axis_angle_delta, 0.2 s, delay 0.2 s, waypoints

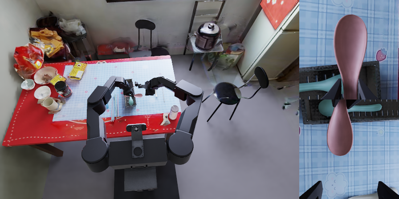R 542 -68 145, 21 40 -89, 98 -2 21, 61. L 544 47 102, -18 -44 -88, -98 -2 21, 19. Camera -181 -47 1259, 50 -3 -87, -8 -100 -1

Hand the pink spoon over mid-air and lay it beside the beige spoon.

right position: -0.8 1.6 -1.6; rotation: 0.46 0.57 0.68 1.3; gripper: 6.2
left position: -0.2 -1.8 -0.2; rotation: 0.48 0.01 -0.88 1.4; gripper: 1.4
